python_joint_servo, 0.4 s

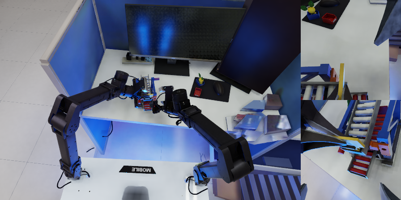R joints 26 76 48 -6 -20 17, 325 -78 174, 54 62 -57, 46 -78 -42, 75. L joints -29 107 75 -7 42 38, 385 -26 162, 19 -85 -49, -98 -15 -11, 4. Camera -171 -44 946, 56 0 -83, 4 -100 3
right.servo_j([0.449, 1.333, 0.830, -0.099, -0.344, 0.302])
right.gripper.move(0.075)
left.servo_j([-0.498, 1.875, 1.317, -0.127, 0.736, 0.658])
left.gripper.move(0.004)

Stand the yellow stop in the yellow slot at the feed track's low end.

left.servo_j([-0.496, 1.896, 1.290, -0.087, 0.734, 0.660])
left.gripper.move(0.000)
